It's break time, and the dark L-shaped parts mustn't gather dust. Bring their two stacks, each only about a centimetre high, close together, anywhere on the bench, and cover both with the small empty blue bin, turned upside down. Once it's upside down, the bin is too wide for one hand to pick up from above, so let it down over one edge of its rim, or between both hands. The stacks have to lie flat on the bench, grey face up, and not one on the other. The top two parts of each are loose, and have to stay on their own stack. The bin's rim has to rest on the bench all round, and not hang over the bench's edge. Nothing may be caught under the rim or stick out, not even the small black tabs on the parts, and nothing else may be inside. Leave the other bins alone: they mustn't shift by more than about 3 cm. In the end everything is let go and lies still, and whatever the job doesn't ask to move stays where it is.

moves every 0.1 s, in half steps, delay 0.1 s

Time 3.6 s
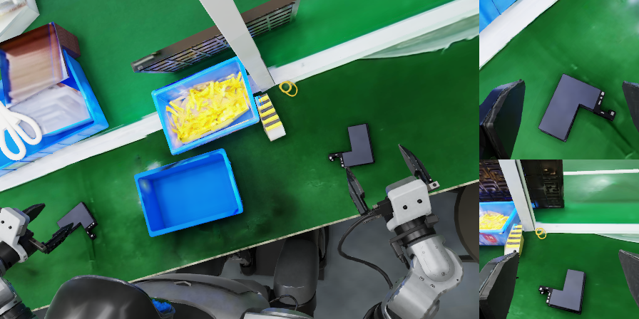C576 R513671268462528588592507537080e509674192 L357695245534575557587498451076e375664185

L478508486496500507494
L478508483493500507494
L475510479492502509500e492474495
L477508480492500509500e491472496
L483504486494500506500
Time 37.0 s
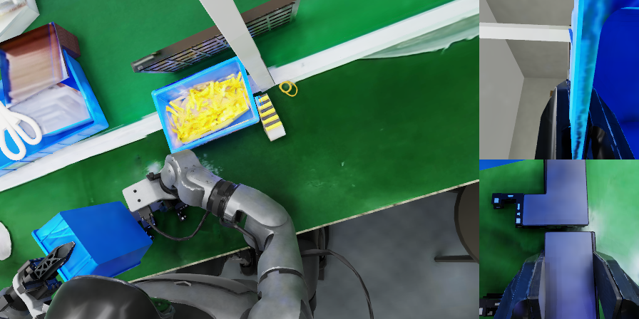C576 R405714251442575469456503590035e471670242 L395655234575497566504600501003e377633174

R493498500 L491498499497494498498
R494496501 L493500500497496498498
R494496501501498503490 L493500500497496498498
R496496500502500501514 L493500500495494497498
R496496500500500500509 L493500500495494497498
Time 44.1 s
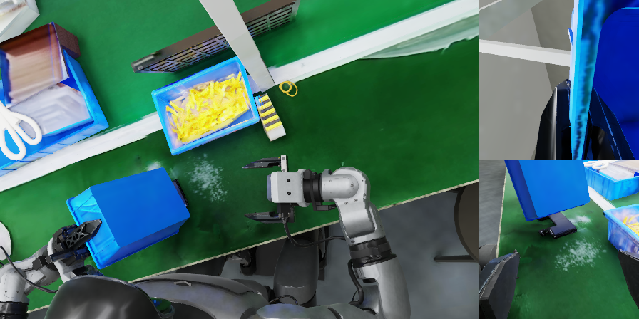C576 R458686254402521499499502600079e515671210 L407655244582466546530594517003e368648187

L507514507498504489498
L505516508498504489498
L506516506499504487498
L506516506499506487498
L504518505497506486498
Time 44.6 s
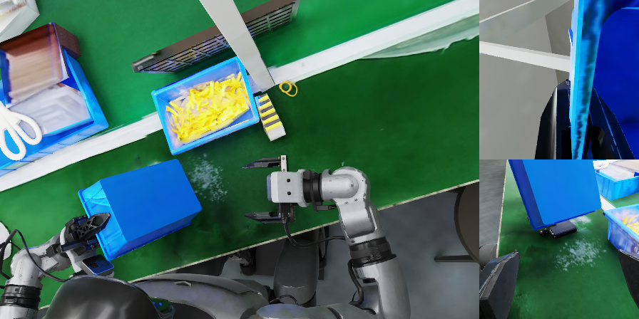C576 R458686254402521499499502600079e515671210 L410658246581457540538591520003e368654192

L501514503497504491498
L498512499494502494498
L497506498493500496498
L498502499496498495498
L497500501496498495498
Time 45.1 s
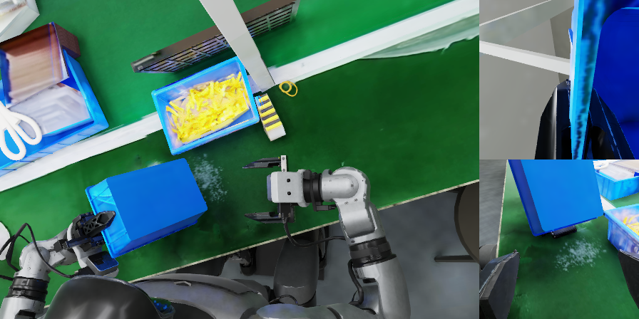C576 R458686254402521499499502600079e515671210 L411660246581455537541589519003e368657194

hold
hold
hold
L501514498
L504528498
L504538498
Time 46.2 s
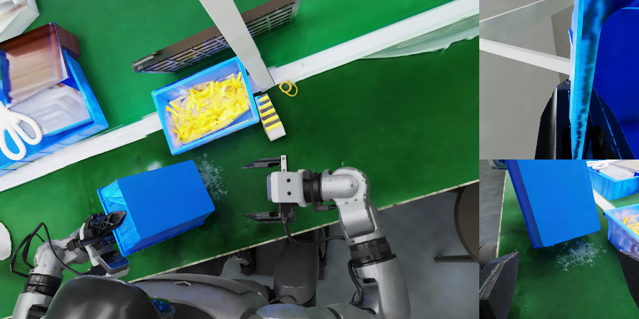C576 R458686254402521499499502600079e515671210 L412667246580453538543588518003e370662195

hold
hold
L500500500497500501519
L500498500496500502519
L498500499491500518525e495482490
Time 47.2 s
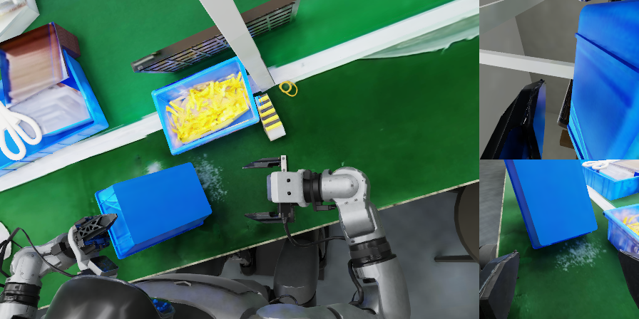C576 R458686254402521499499502600079e515671210 L411668245589480542520598505045e367652192

L505506508482498543516
L503510509482498543511
L505514510483500544513
L503516509483500544508
L503520507482500543511
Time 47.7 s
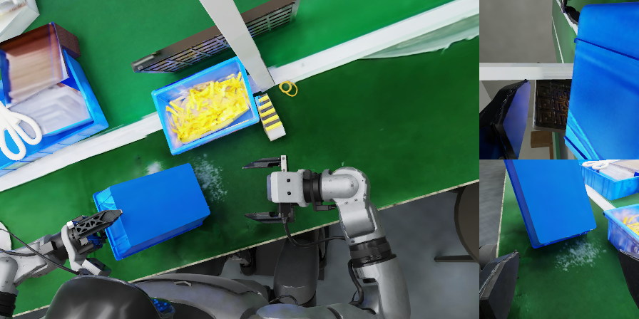C576 R458686254402521499499502600079e515671210 L412670246589516542487599490069e366640192

L500522507481498545508
L498528506481498545505
L498530506481498545500
L495534504481498545500
L491536503481498545500
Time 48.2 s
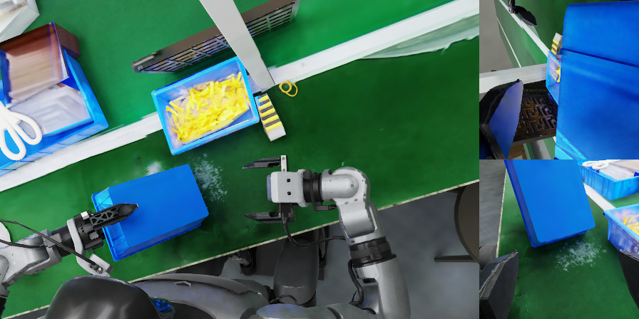C576 R458686254402521499499502600079e515671210 L413676246579550536456587475079e366633194

L487538501481496545500
L484538499480496546500
L482538498481496545500
L481538497481498545500
L471524493488496530500
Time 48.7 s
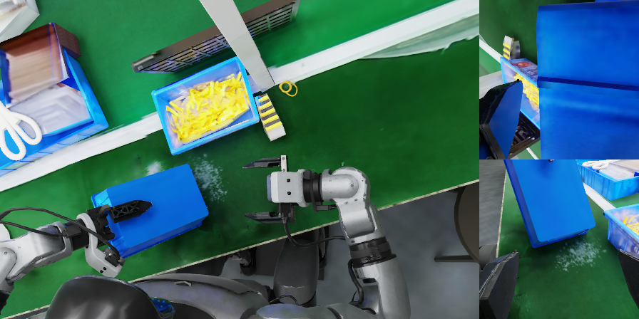C576 R458686254402521499499502600079e515671210 L412683246558577526431563465079e365629198

L463510491492496516500
L458500487497494508500
L462500485497498505500e504508472
L459504486501498498500
L459512483504498491500
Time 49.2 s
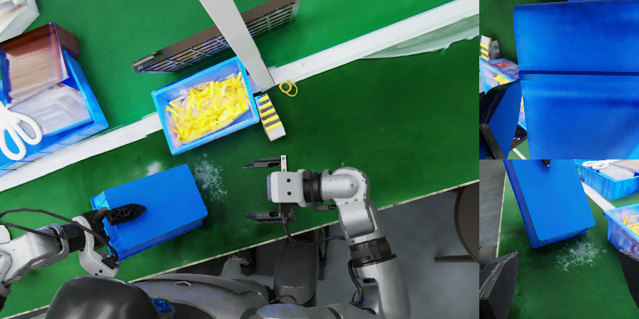C576 R458686254402521499499502600079e515671210 L407684244552582524427557462079e366630196

L455524478504498483500
L456530476507498481500
L456538476506500480500
L455540473507498478500
L460542474504500479500
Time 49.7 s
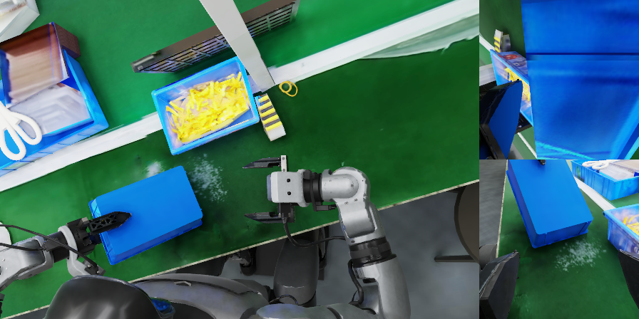C576 R458686254402521499499502600079e515671210 L399687241564571531437571468079e367635190

L465542473502498482500
L473538475499498487500
L480528480496498495500
L482524484496500495500
L484520487499500494500
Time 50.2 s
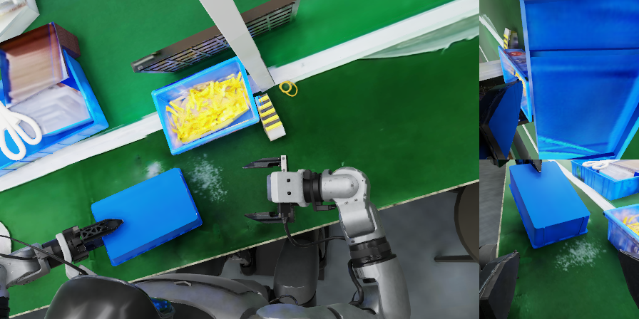C576 R458686254402521499499502600079e515671210 L394693239572560535447580472079e367643189

L483522489499498494500
L484522487499498494500
L484522487499498494500
L484522487498498496500
L488516490
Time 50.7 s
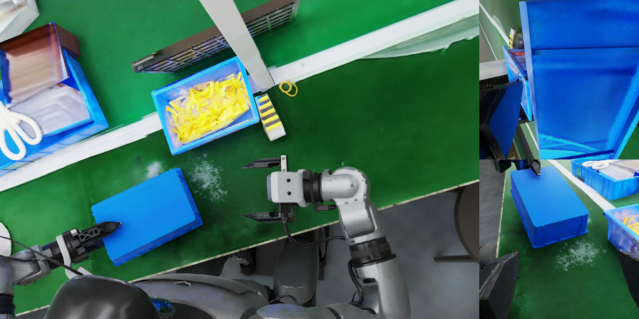C576 R458686254402521499499502600079e515671210 L393696238576554536453584475079e367647190

L491512492
L493508493
L493506496
L493506496
L493506496
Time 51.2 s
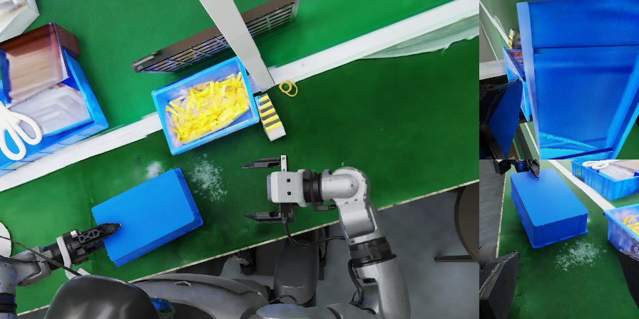C576 R458686254402521499499502600079e515671210 L392697237577553536453585475079e367647190

L493506496
L493506496
L493506496
L493506496
L496506495
L496504495
L498502496
hold
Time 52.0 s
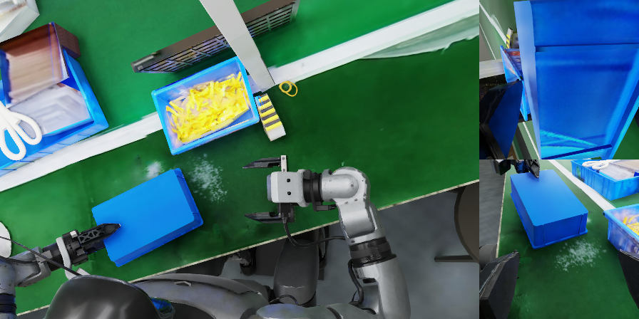C576 R458686254402521499499502600079e515671210 L391697237576554536453584473079e367647190

hold
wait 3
L492510497501500498500
L483518494503500495500
L478526490504500493500
L475530487503500495500
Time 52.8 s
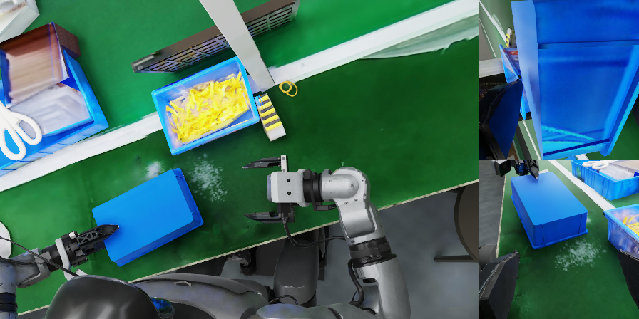C576 R458686254402521499499502600079e515671210 L390699236577552537454585474079e367648190

L475524484
L473518483499500497500
L467508481
L463500481e489472521
L447476471496502507500e489444521
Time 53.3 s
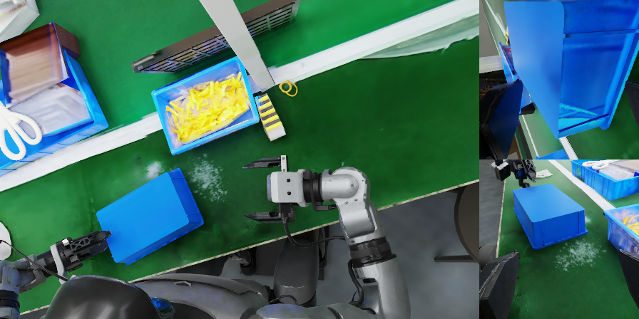C576 R458686254402521499499502600079e515671210 L384702233579549537457587476079e366648192

L436454466496500509500
L435438472498500511500
L436434480501500513500
L459456490501502510500e500458514
L478480500503500507500e500476512
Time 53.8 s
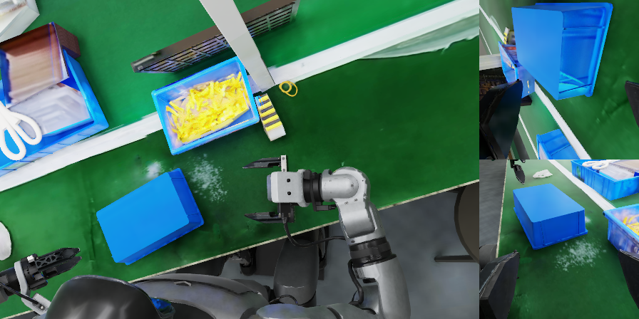C576 R458686254402521499499502600079e515671210 L372692225576556534452583471079e365636195

L493494507
L495500504
L495502497
L495502497
L495502497
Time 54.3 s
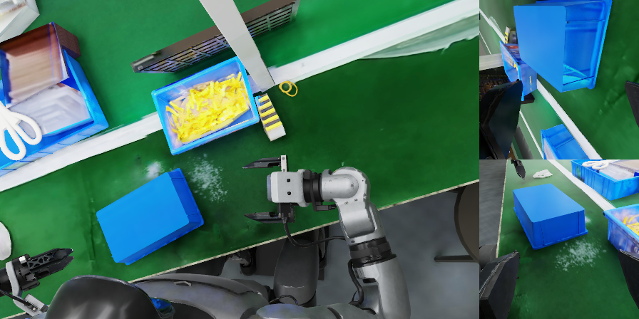C576 R458686254402521499499502600079e515671210 L370690226575557534450582473079e365633196

L495504497
L496504495
L496504495
L496504495
L496504495
L496504495
L496502495
L496502495
L497502498
L497502498
L497502498
L497502498
L497502498
L497502498
L497502498
hold
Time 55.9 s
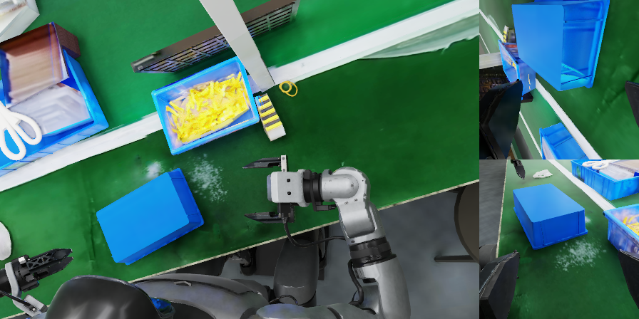C576 R458686254402521499499502600079e515671210 L370690225575557534450582473079e365633196

done
